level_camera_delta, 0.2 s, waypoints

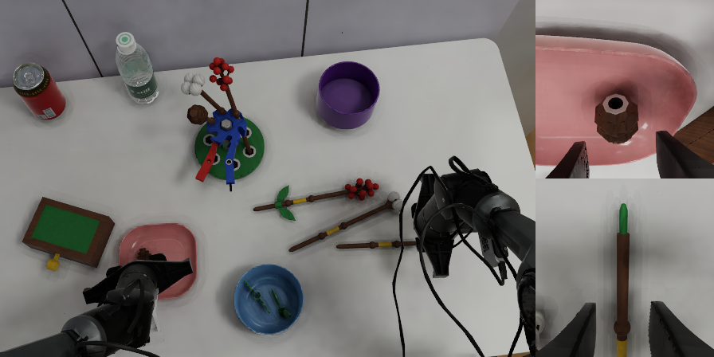R 260 966 262, 0 100 0, 4 0 -100, 30. L -204 961 207, -13 87 48, -96 1 -28, 41. Camera 1018, 0 94 35, 100 0 0

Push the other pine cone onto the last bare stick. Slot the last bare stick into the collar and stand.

R498528499499500500501 L498523513500501500499
